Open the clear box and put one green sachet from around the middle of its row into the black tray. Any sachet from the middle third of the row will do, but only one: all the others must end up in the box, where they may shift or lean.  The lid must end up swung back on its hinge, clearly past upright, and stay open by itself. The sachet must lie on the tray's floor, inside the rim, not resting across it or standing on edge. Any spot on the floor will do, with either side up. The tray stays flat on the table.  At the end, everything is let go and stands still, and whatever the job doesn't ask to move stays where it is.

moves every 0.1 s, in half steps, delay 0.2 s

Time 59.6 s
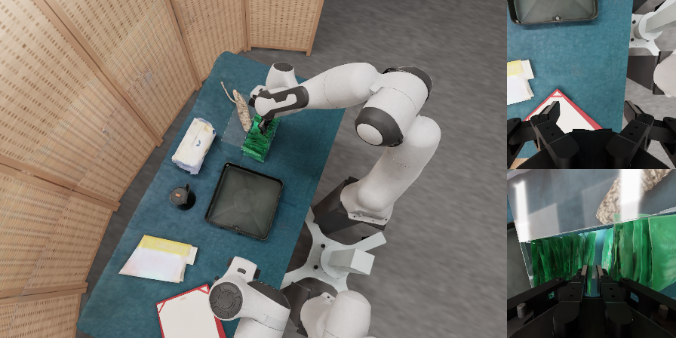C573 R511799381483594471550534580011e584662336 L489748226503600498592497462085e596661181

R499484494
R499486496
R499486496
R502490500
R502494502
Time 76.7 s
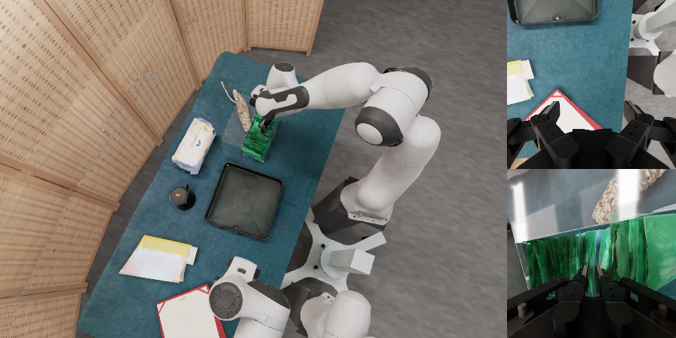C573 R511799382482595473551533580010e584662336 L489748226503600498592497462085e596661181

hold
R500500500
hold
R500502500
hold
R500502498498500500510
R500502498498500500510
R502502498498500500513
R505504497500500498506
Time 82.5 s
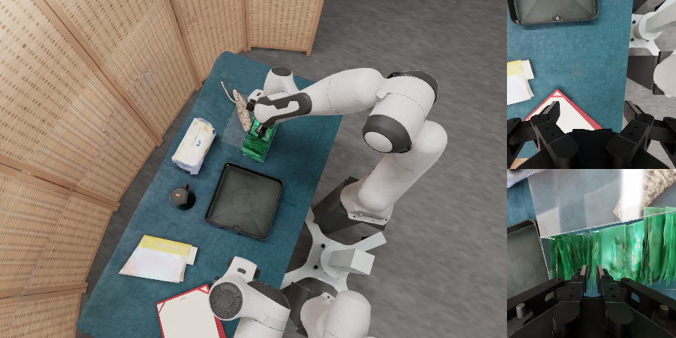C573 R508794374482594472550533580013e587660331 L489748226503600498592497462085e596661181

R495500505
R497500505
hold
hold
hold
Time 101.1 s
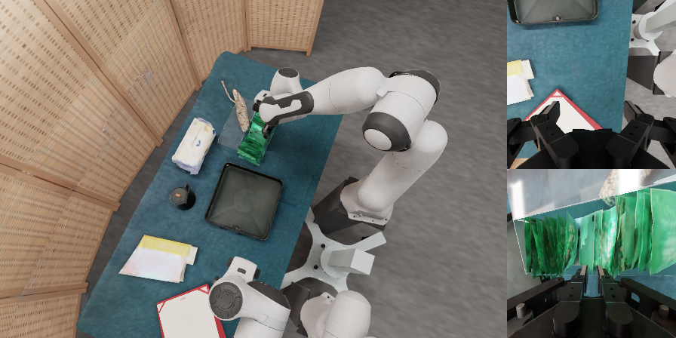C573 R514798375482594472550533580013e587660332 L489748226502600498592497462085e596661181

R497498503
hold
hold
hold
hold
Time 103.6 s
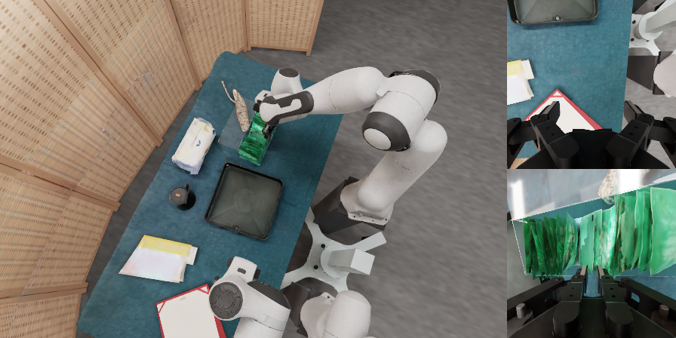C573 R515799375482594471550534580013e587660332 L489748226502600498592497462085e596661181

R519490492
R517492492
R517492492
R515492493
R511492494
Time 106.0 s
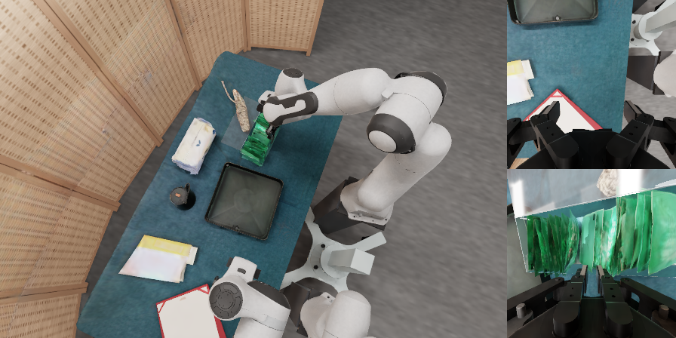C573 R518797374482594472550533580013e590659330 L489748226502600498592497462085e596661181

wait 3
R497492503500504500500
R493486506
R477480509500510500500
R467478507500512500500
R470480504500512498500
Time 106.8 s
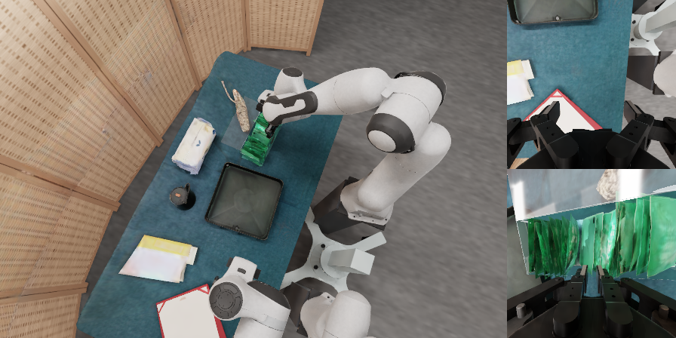C573 R517797375482594472550533580013e589659330 L489748226502600498592497462085e596661181

R470488494498510498500
R472494486498508498500
R473498481497506497500
R473500481498506498500
R476500485498506498500
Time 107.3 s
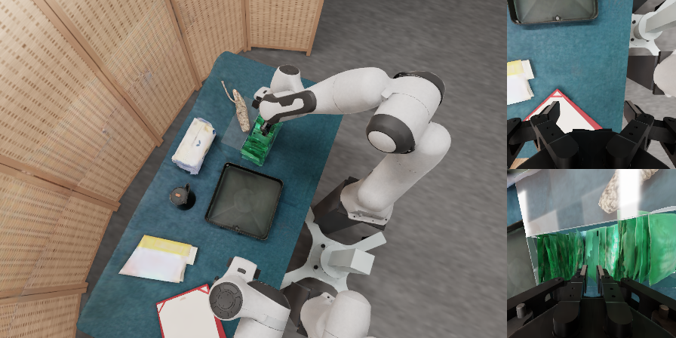C573 R512794376480594474553533578013e589659330 L489748226502600498592497462085e596661181

R479502488
R481506490
R484506491
R486508493
R489510494
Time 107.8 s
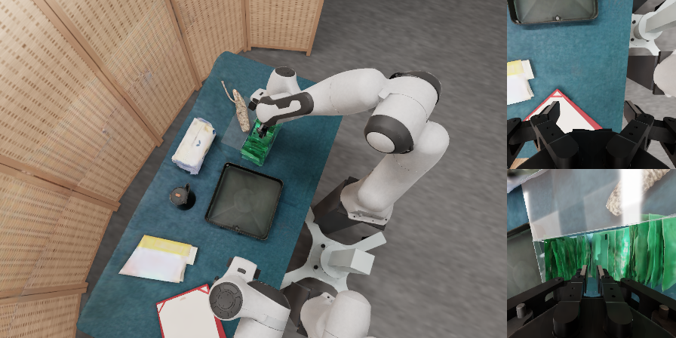C573 R509794374480594473554534577013e588659330 L489748226502600498592497462085e596661181

R491506496
R493504497
R493502497
R493500497
R493500497
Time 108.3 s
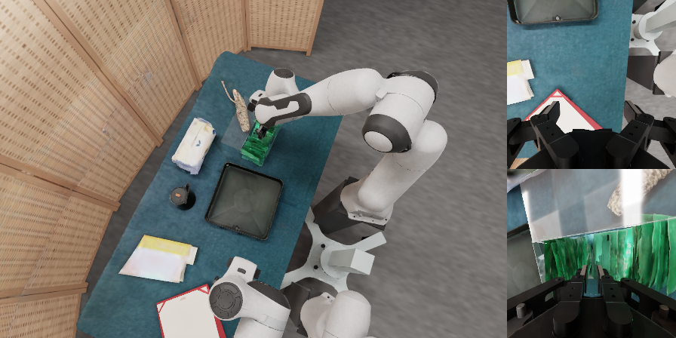C573 R508796373480594472554534577013e587660331 L489748226502600498592497462085e596661181

R495500497
hold
hold
hold
R503500503
hold
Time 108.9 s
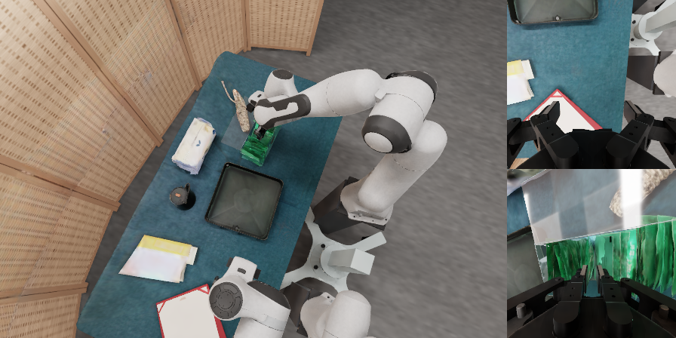C573 R507796373480594473556534576013e586660331 L489748226502600498592497462085e596661181

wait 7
R502504498
R500508498
R499512496
R499514496
R499514496
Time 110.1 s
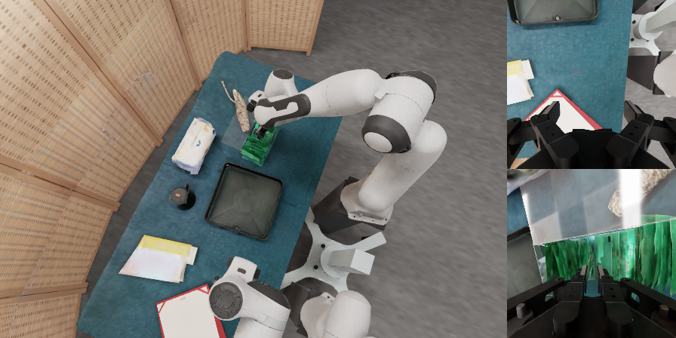C573 R508796373480594473556534576013e586660331 L489748226502600498592497462085e596661181

R500512498
R500510498
R500508498
R498504498
hold
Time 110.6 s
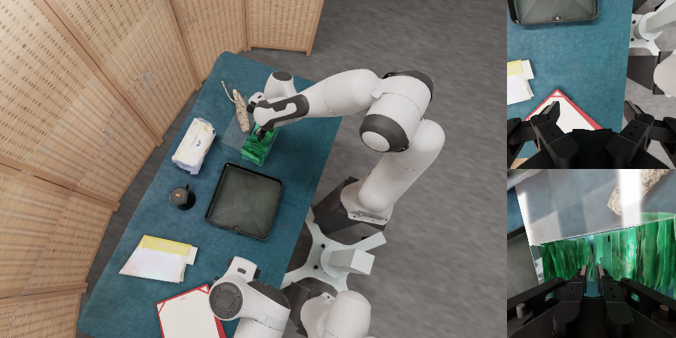C573 R508798372480594473556534575013e585661332 L489748226502600498592497462085e596661181

hold
hold
hold
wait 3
R502504498
R502504498
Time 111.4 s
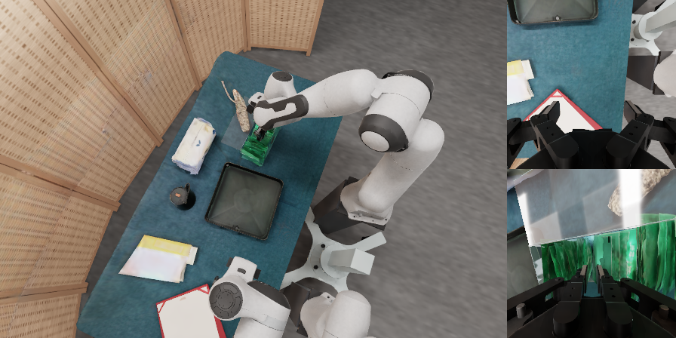C573 R507798373480594473556534576013e585661332 L489748226502600498592497462085e596661181

R502504500
R504504501
R505506503
R507506505
R510508506
R510508510
R510508510
R510508508
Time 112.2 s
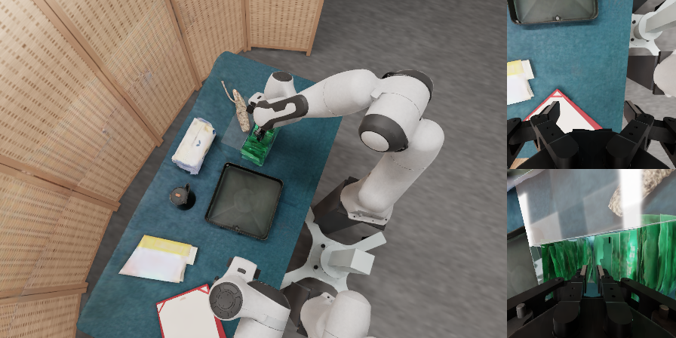C573 R507798373480594473555534576013e585661332 L489748226502600498592497462085e596661181

R510508506
R507508505
R507506503
R504506501
R504504499
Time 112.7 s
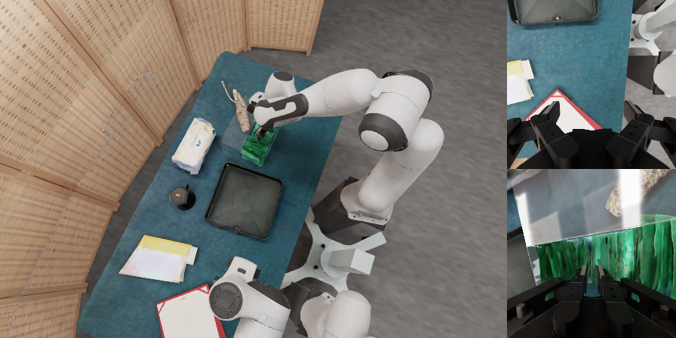C573 R508799374479594473556534576013e585661332 L489748226502600498592497462085e596661181

R502504500
hold
hold
hold
hold
R498496498
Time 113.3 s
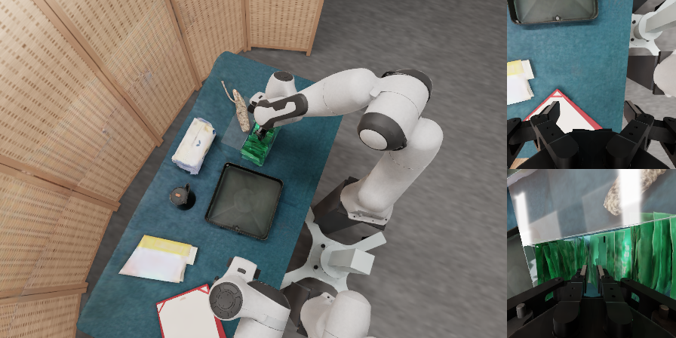C573 R508800374480594473556534576013e584661333 L489748226502600498592497462085e596661181

R497494495
R494492491
R491490488
R489490486
R488488484
R488488484
R488488484
R489488486
R491488488
R492488490
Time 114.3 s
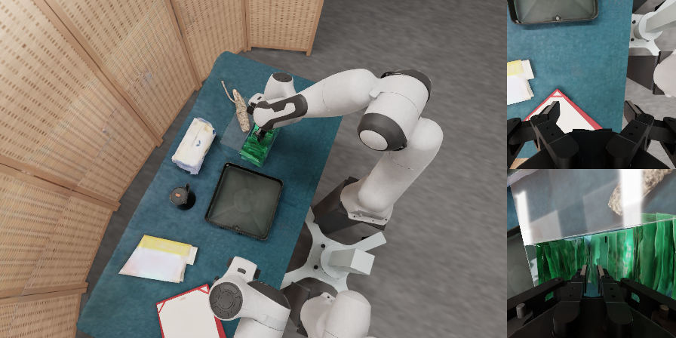C573 R507800372480594473555534576013e584661333 L489748226502600498592497462085e596661181

R494488491
R494488491
R494488491
R494488493
R497488495
R500490498
R502492502
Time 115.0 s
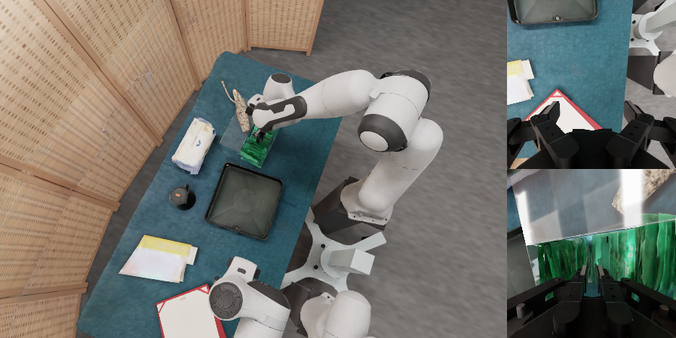C573 R506799371480594473555534576013e584661332 L489748226502600498592497462085e596661181

R505496503
R507498503
R507500503
R505500503
R505500503
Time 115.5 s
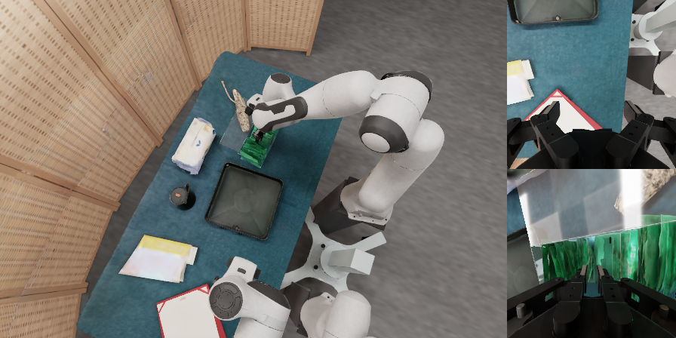C573 R506798370480594473556534576013e585661331 L489748226502600498592497462085e596661181

R503500503
R503500503
hold
hold
hold
hold
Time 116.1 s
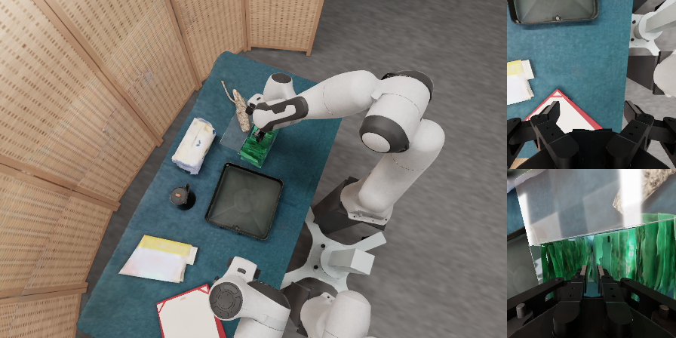C573 R506798371480594473556534576013e585660331 L489748226502600498592497462085e596661181

R500482500
R498464500
R484462475
R472464447
R459476423
R453488404
R456496411
R455500416
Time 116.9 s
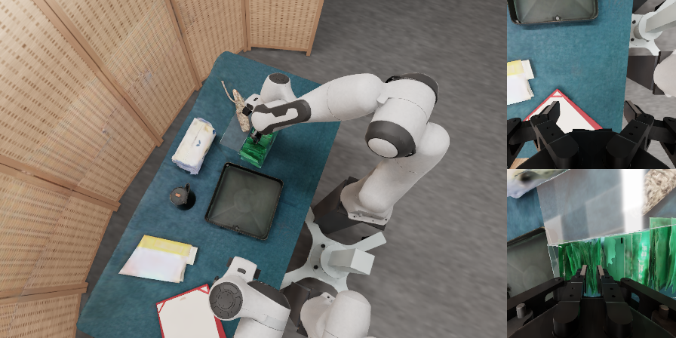C573 R502793366479594474555534576013e587659327 L489748226502600498592497462085e596661181

R454500420
R457500432
R457506432
R457510432
R467522450
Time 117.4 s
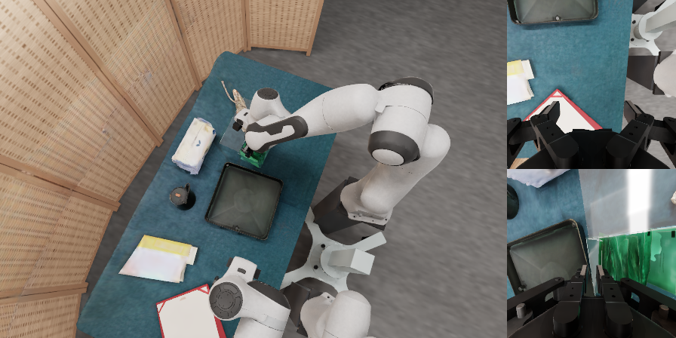C573 R495792350481594473555533577013e585659324 L489748226502600498592497462085e596661181

R474534467
R482540483
R486542493
R487534499
R490524500
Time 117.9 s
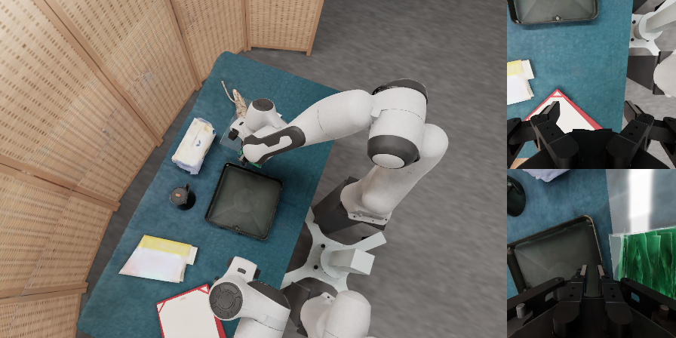C573 R491794343481595474555532577013e583659323 L489748226502600498592497462085e596661181

R493516508
R498510517
R503510524
R506508529
R510508527
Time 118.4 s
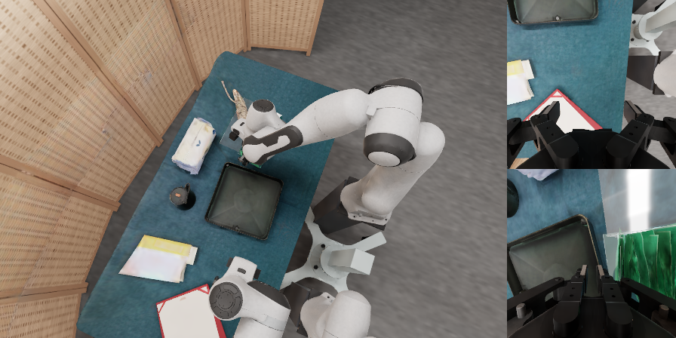C573 R492797345481595474556532576013e582660324 L489748226502600498592497462085e596661181

R509508521
R510508516
R511508514
R511508514
R514508515
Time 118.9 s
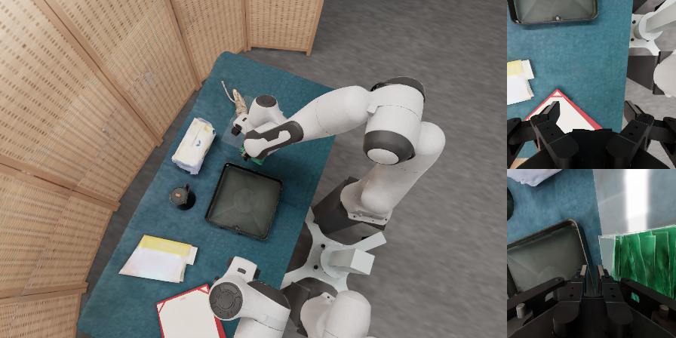C573 R494797349480595475556532576013e582660325 L489748226502600498592497462085e596661181

R513508512
R511508506
R508508500
R507508496
R507508494
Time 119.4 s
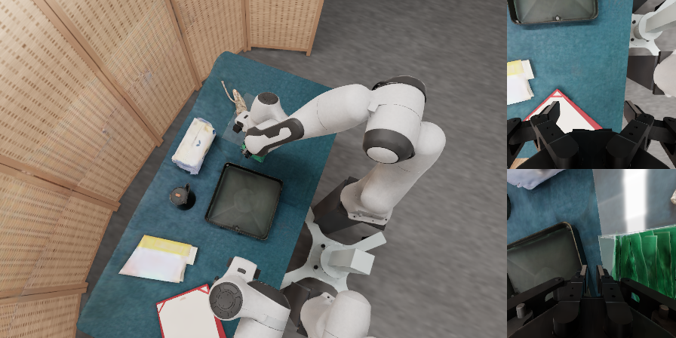C573 R495797352480595475556532576013e583660326 L489748226502600498592497462085e596661181

R507508494
R507508494
R505508495
R503508497
R502508498
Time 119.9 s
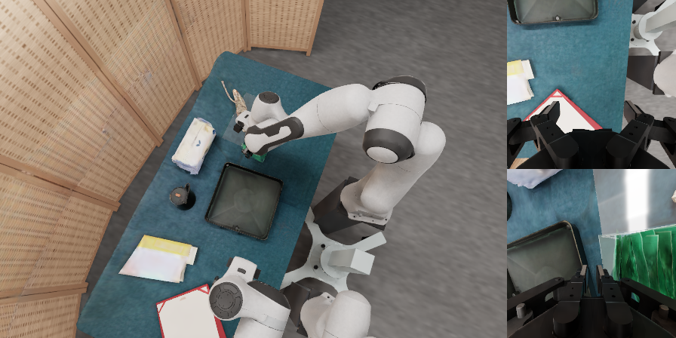C573 R495797352479594474556533576013e583660326 L489748226502600498592497462085e596661181

R502506498
R500506498
R500506500
R499488496
R499472494
R507466515
R514460538
R523462567
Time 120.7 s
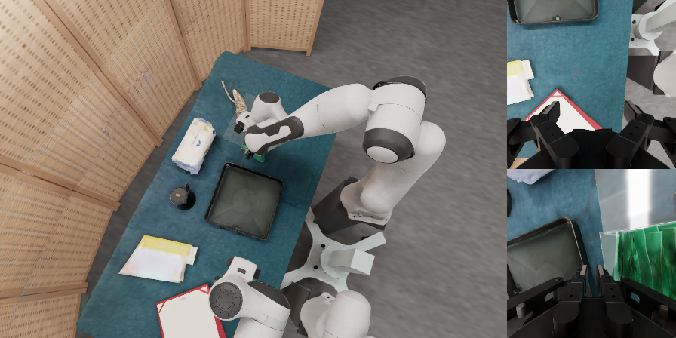C573 R496797351481594472556534576013e583660326 L489748226502600498592497462085e596661181

R531466585
R526470580506498501500
R524476581506498501500
R518476576506496501500
R513478571504496501500
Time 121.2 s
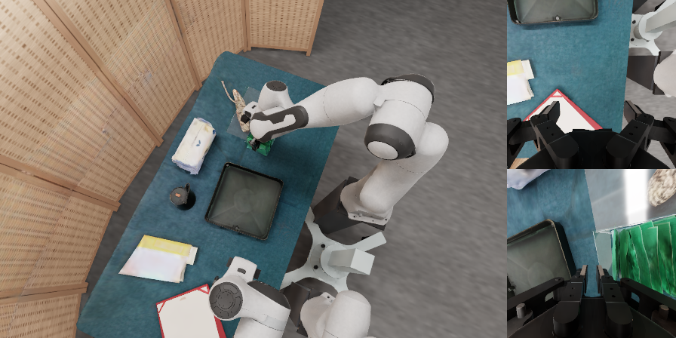C573 R503796362480594472557535575013e586659327 L489748226502600498592497462085e596661181

R506478554
R500482549
R498486546
R495488542
R494490540
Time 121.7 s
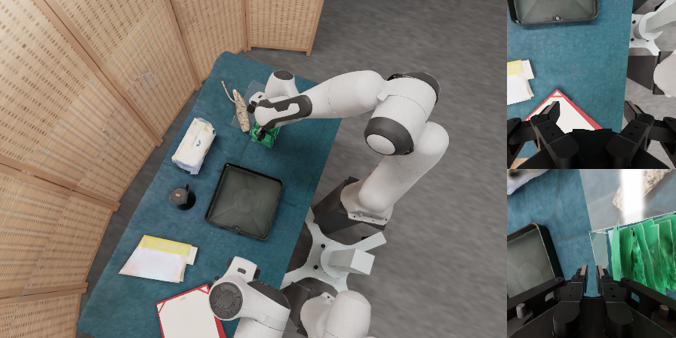C573 R508795371480594472557535575013e587659329 L489748226502600498592497462085e596661181

R492490539
R491488533
R488492529
R487494527
R487498527
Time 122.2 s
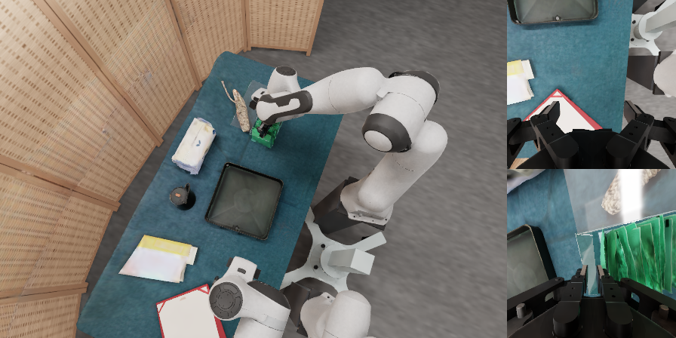C573 R510795375480594472557535575013e587660331 L489748226502600498592497462085e596661181

R485496526
R485492524
R482490520
R482486520
R481486518506498501500
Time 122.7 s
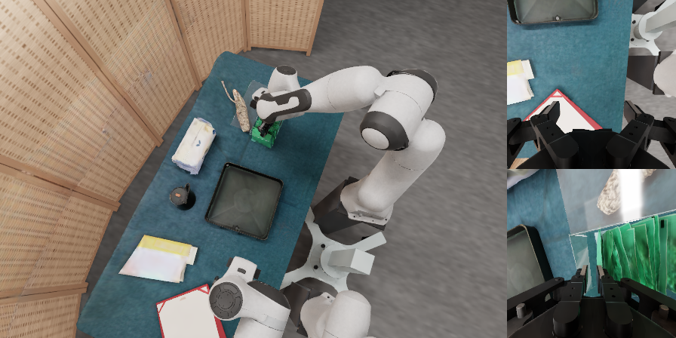C573 R511797376480594471556535575013e586660333 L489748226502600498592497462085e596661181

R481486518
R483488516
R488492511
R493498504
hold
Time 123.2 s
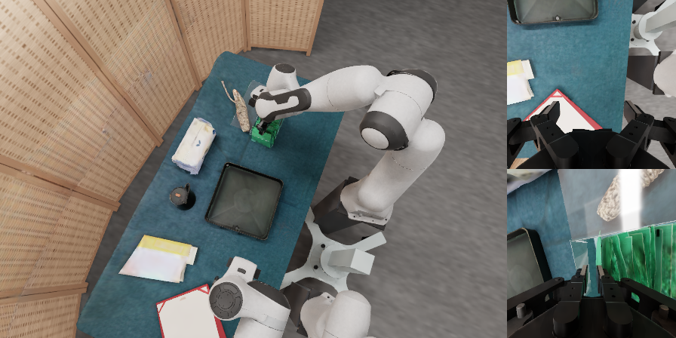C573 R509795379480594473555534577013e586661333 L489748226502600498592497462085e596661181

hold
hold
hold
hold
hold
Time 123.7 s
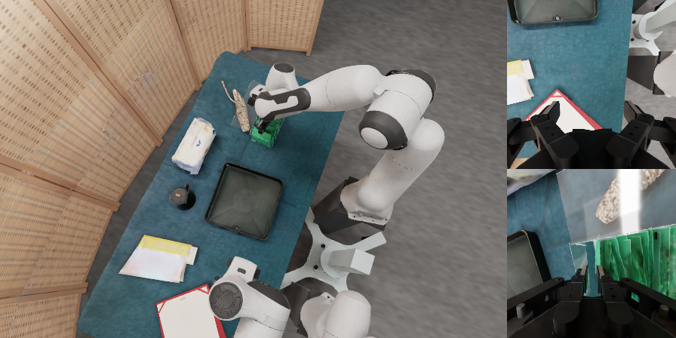C573 R509796379480594473556533576013e586661333 L489748226502600498592497462085e596661181

hold
hold
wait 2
R503502497500500500492
R505504493500500500492
R505510487500500500495
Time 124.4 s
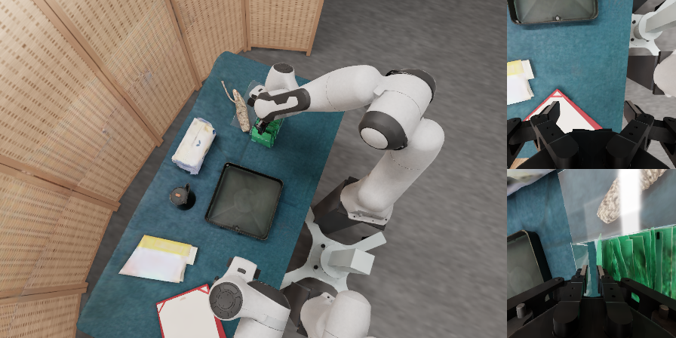C573 R508796379480594473556533576011e586661333 L489748226502600498592497462085e596661181

R508516482
R508520482
R509522484
R505516487
R502512489
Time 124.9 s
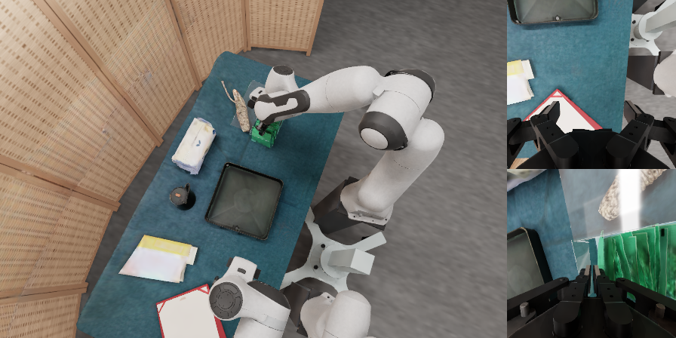C573 R509797377481594473555533576005e585661333 L489748226502600498592497462085e596661181

R499508488
R497506486
R495504478
R492504473
R491504467
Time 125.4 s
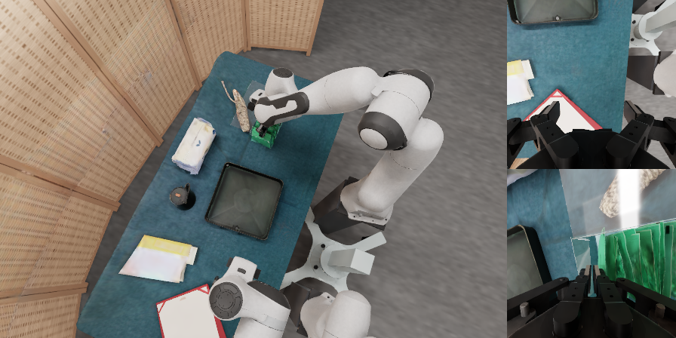C573 R509798376482595473555532577005e585661333 L489748226502600498592497462085e596661181

R490504465
R490502463
R492502463
R495502460
R495502460
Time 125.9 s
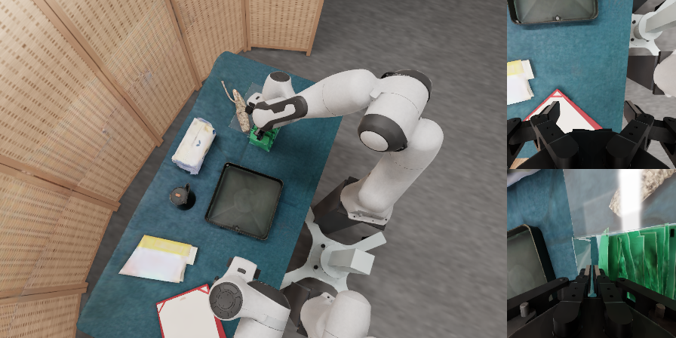C573 R506799372482595473555532577005e584661332 L489748226502600498592497462085e596661181

R497502460
R497502460
R499502459
R500502461
R503504467
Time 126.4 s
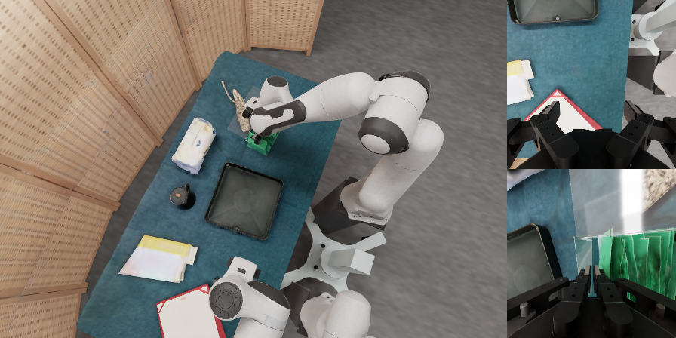C573 R504799367481595473555532577005e584661331 L489748226502600498592497462085e596661181

R503504469
R504502471
R503504469
R504504471
R506504472
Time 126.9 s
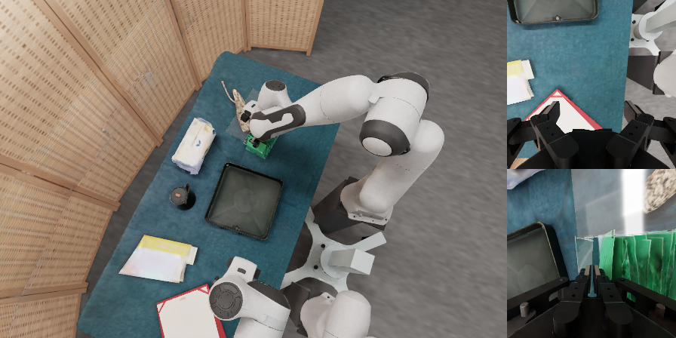C573 R502799364481595474555532577005e584660329 L489748226502600498592497462085e596661181

R508504478
R510504481
R511504483
R511504483
R511504483
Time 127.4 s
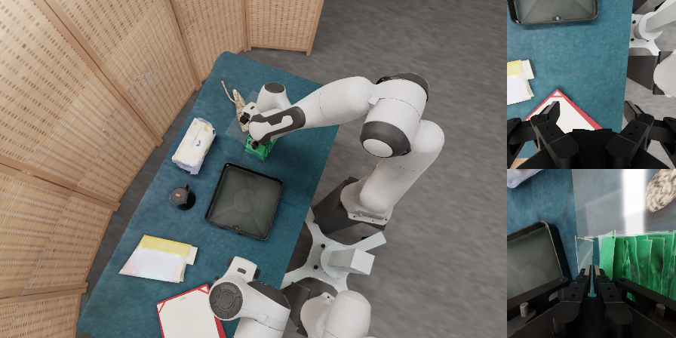C573 R501799362481595474555532577005e584660329 L489748226502600498592497462085e596661181

R511504485
R510504490
R507502494
R506502499
R502502502
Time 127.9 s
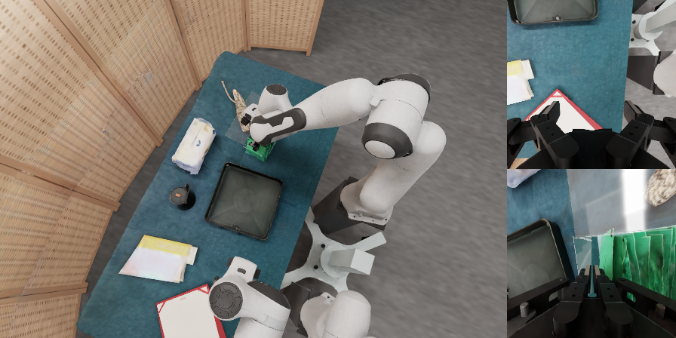C573 R502799360480594473556533576005e584660328 L489748226502600498592497462085e596661181

R501502504
R501502504
R501502504
R502496508
R505488513
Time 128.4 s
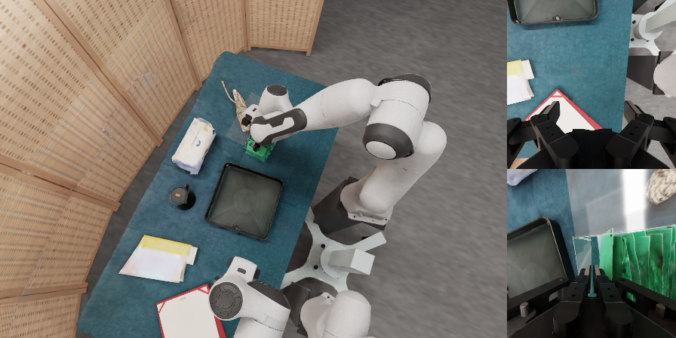C573 R503799360480594473556533576005e585660327 L489748226502600498592497462085e596661181

R505470515
R506452517
R507440521
R509432523
R509444521
R506458517
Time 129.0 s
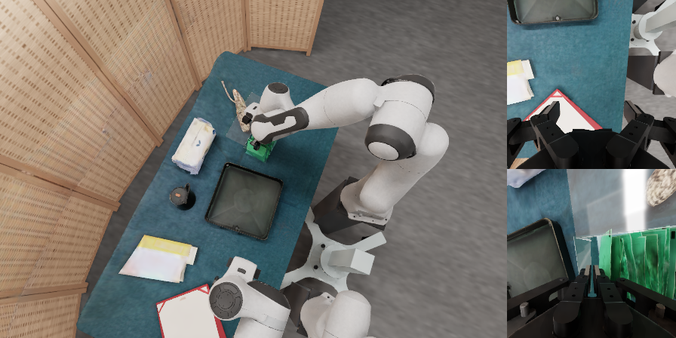C573 R503796361479594473556534576005e586659327 L489748226502600498592497462085e596661181

R504472511
R504480509
R506482507
R504482507
R502482508
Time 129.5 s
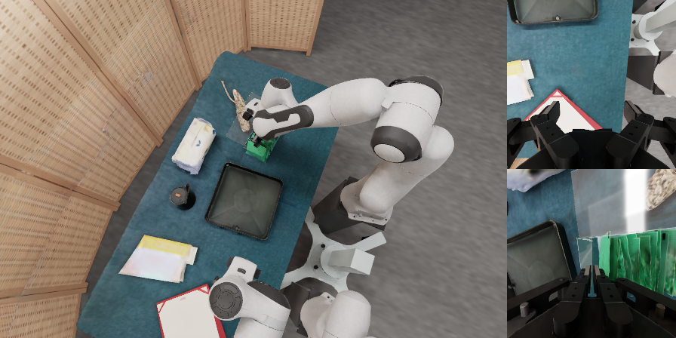C573 R504792362479594473555534576005e589658325 L489748226502600498592497462085e596661181

R498484509
R495490507
R495496503
R496502501
R498504498
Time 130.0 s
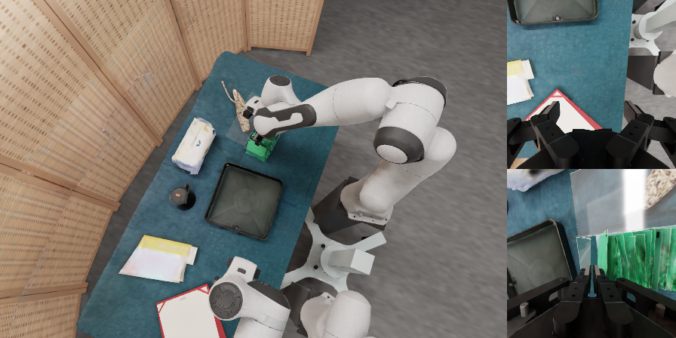C573 R504789363480594473556533576005e590657324 L489748226502600498592497462085e596661181

R498504498
R498504500
R498504500
R498504500
R498504500
R498504500
R498504500
R498502500
hold
R506500517500506500514
R518500535500512500508
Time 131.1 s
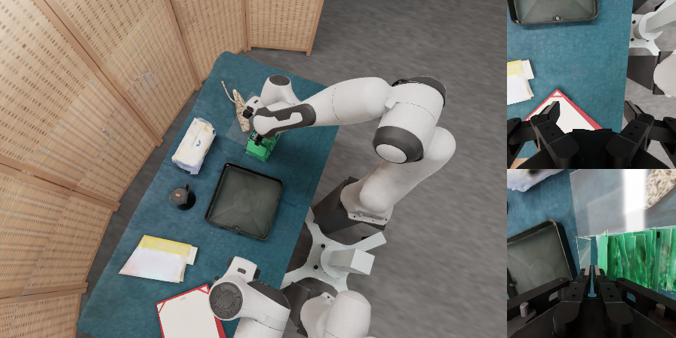C573 R504790363480594473556533576005e590657324 L489748226502600498592497462085e596661181

R524500552500512500500
R527500560500508502500
R524502554
R520502545
R516504535
